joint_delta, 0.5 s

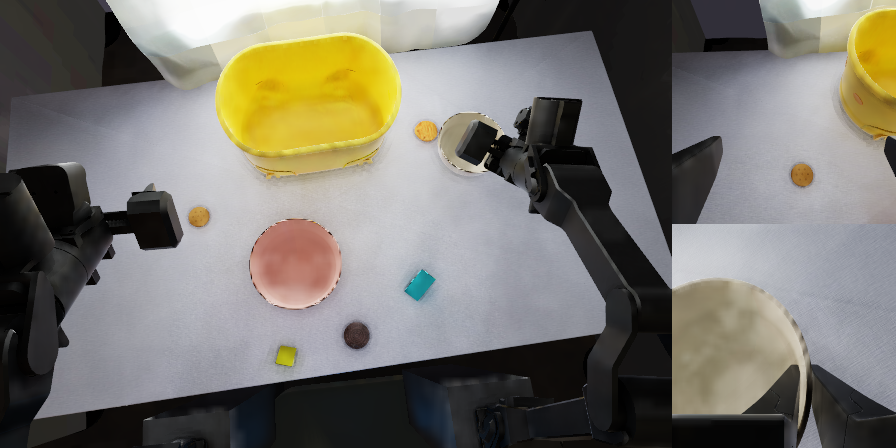R joints -9 102 67 -20 1 22, 442 -320 71, 56 -11 -82, -46 -87 -20, 4. L joints 0 71 74 -44 1 0, 356 246 266, 76 -2 -65, -2 -100 1, 86. Camera 157 -4 757, 27 -3 -96, -10 -99 0

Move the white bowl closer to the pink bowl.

R513431474459496494496
